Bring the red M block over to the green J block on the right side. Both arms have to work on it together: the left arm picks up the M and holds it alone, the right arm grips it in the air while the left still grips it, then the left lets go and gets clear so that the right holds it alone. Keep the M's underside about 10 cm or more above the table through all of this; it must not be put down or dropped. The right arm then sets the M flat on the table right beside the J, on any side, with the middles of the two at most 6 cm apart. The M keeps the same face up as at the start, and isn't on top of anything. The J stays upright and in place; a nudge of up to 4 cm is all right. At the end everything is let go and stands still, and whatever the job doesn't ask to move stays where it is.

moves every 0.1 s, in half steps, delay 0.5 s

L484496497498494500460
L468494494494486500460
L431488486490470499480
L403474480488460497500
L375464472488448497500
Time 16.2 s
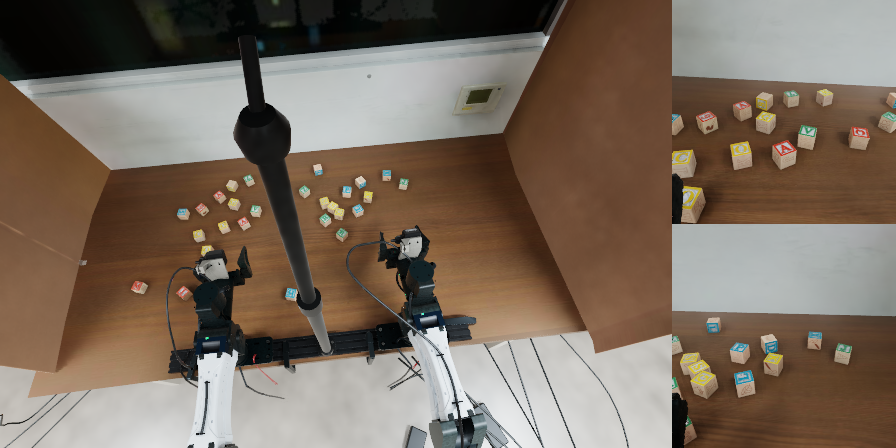C560 R540704366485508598599500515096 L420709354486514598599498515096

L366470468484446495500
L360488467482444493500
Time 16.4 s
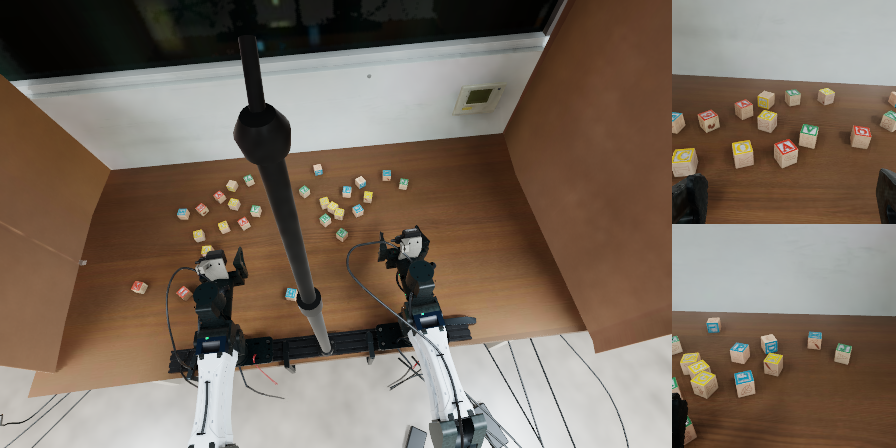C560 R540704366485508598599500515096 L419709354485514598599498515074

L358494469484442493500
L358510469485442491500
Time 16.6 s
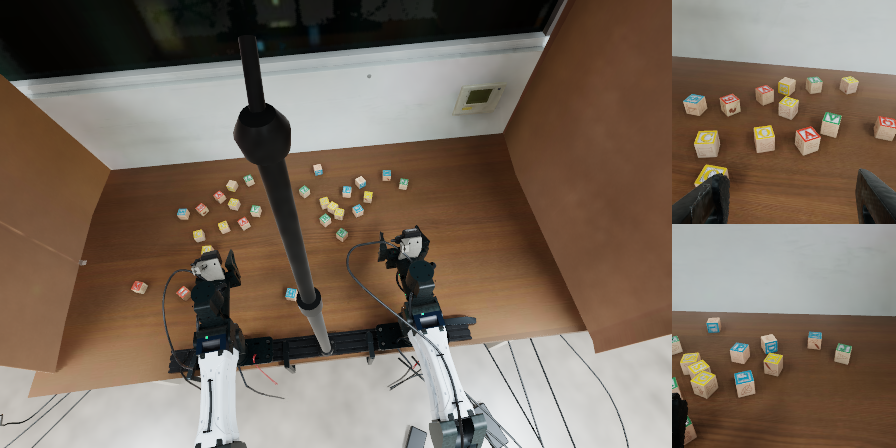C560 R540704366485508598599500515096 L415712353478520595597498523055

L354522467485436491500
L352538467487432487500
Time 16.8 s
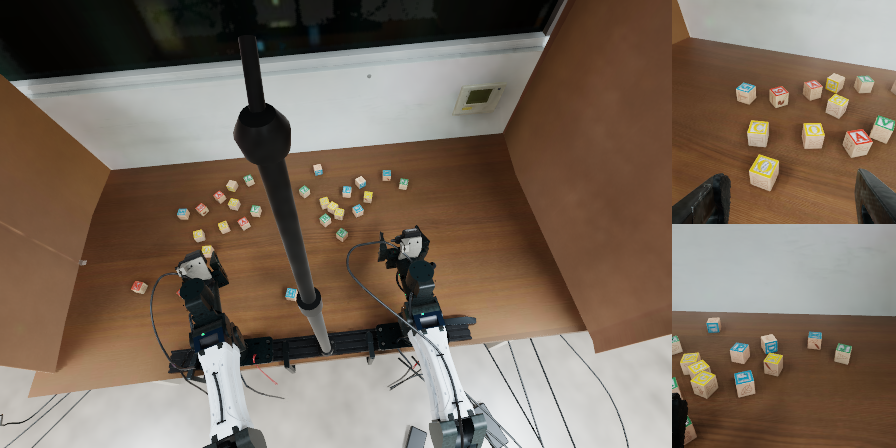C560 R540704366485508598599500515096 L400712349458527587590498544055

L354548467487428485500
L368554470491430487500
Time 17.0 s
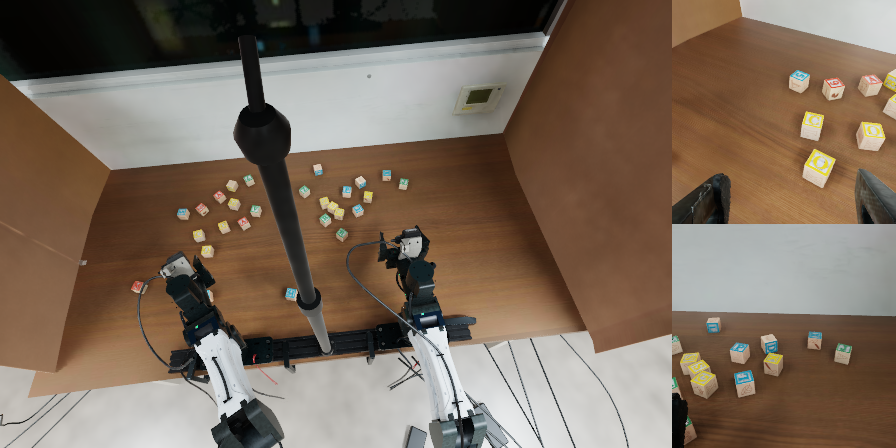C560 R540704366485508598599500515096 L388714346445535576580498559055

L381552477495432490500
L409538482498444494500
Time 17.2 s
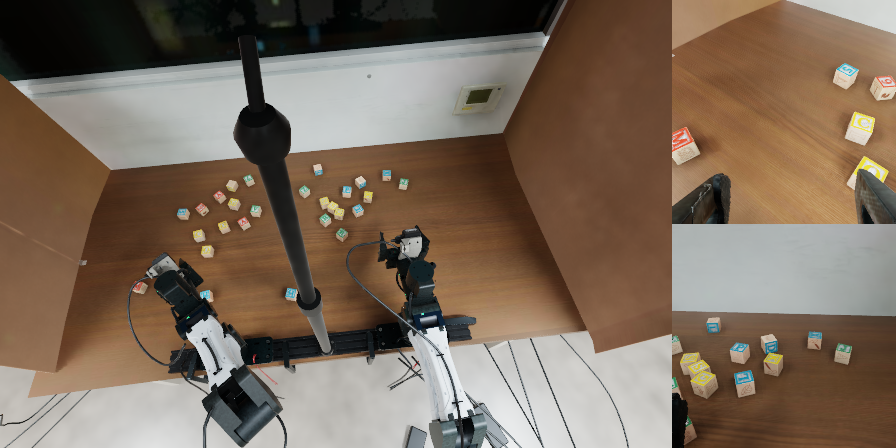C560 R540704366485508598599500515096 L377717343435541564570500571055

L431522488502456498500
L452496493506470504500
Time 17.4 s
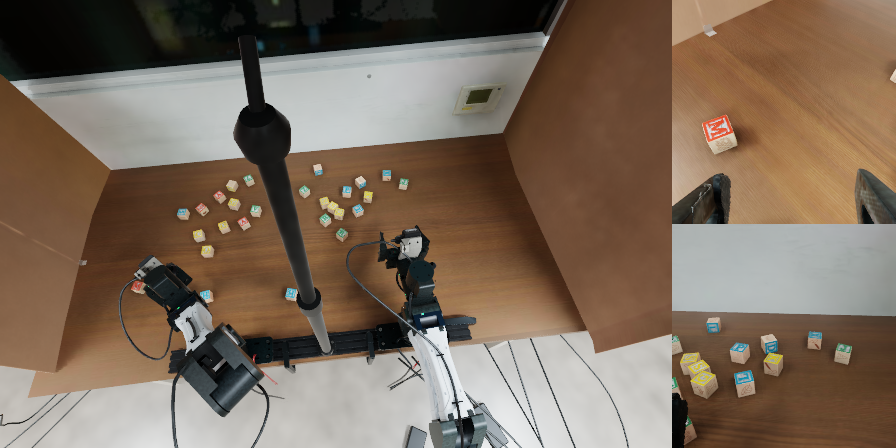C560 R540704366485508598599500515096 L368722342430546554561501579055

L464484498507480508500
L472478500507488508500
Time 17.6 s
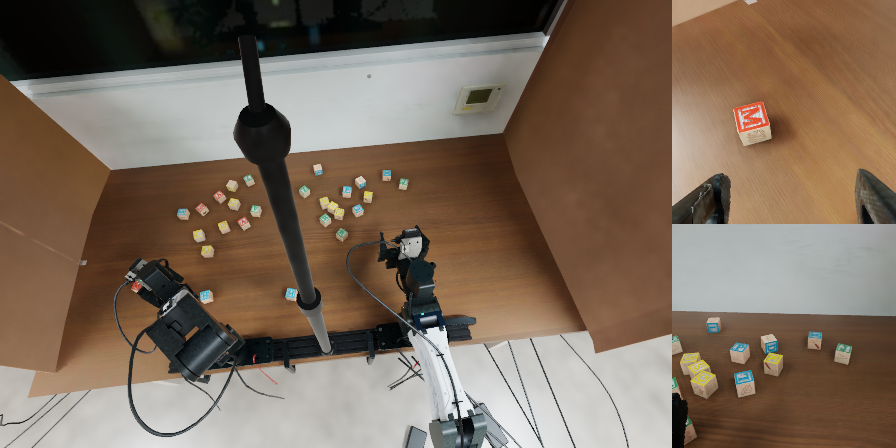C560 R540704366485508598599500515096 L357732339425556535544503590054

L476480503506492506500
L480482505504494506500
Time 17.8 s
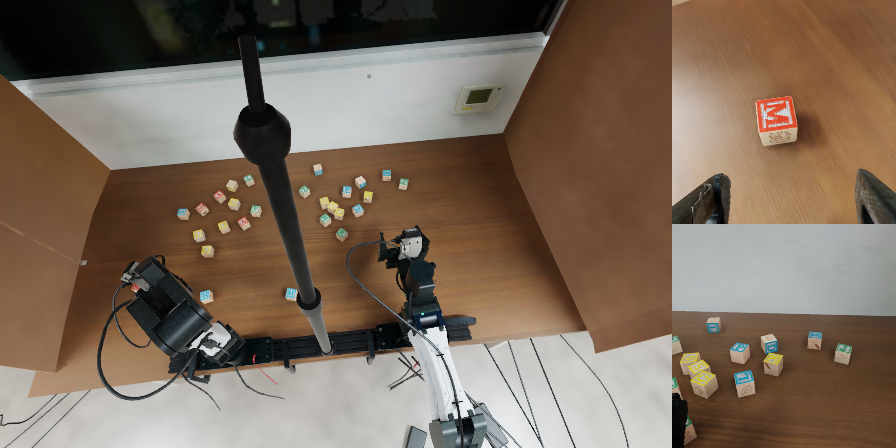C560 R540704366485508598599500515096 L351737338424560523532505595054

L480482505504494506500
L484486503504496504500
